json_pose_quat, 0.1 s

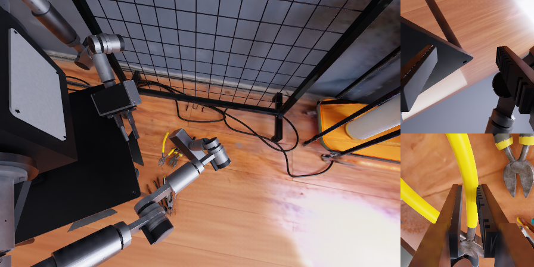R 319 -72 140, -40 36 -84, 39 -77 -51, 10. L 192 -54 381, 0 -83 -56, 81 -33 49, 44. Camera 317 -353 991, 16 34 -93, 93 -36 3
{"right": {"position": [0.319, -0.072, 0.140], "rotation": [0.234, -0.927, -0.250, 0.151], "gripper": 0.010}, "left": {"position": [0.192, -0.054, 0.381], "rotation": [0.420, 0.787, 0.399, -0.213], "gripper": 0.044}}

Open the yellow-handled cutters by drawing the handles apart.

{"right": {"position": [0.330, -0.076, 0.161], "rotation": [0.288, -0.919, -0.224, 0.151], "gripper": 0.000}, "left": {"position": [0.240, -0.053, 0.361], "rotation": [0.453, 0.817, 0.346, -0.085], "gripper": 0.042}}
